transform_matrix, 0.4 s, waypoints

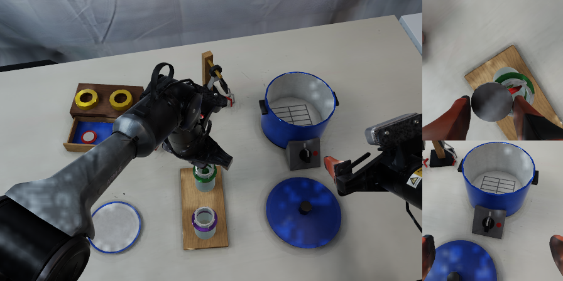R 236 -266 196, 76 11 -65, 14 -99 -1, 99. L 335 -2 115, 14 -11 -98, -67 -74 -1, 35. Camera -9 39 743, 50 -11 -86, -21 -98 0
right matrix: 0.640 0.136 0.756 0.236 0.083 -0.991 0.108 -0.266 0.764 -0.007 -0.645 0.196; gripper: 0.099
left matrix: 0.730 -0.669 0.138 0.335 -0.660 -0.743 -0.111 -0.002 0.177 -0.010 -0.984 0.115; gripper: 0.035

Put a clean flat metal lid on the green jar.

right matrix: 0.640 0.137 0.756 0.236 0.082 -0.991 0.109 -0.266 0.764 -0.008 -0.645 0.196; gripper: 0.100
left matrix: 0.709 -0.694 0.124 0.321 -0.683 -0.720 -0.120 -0.013 0.173 0.001 -0.985 0.117; gripper: 0.024
